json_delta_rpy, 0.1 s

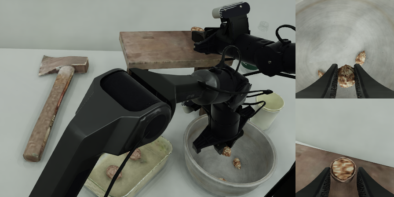R 506 -66 233, 84 40 -35, 43 -90 0, 31. L 293 -103 81, 16 -27 -95, 41 -86 31, 19. Camera -234 214 718, 72 -17 -68, -12 -98 13

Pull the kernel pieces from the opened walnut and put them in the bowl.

{"right": {"position": {"x": -0.1, "y": -0.6, "z": -5.6}, "grip": 0.19}, "left": {"position": {"x": 1.4, "y": -2.4, "z": -5.8}, "rotation": {"roll": 0.3, "pitch": 0.1, "yaw": 0.1}, "grip": 0.07}}
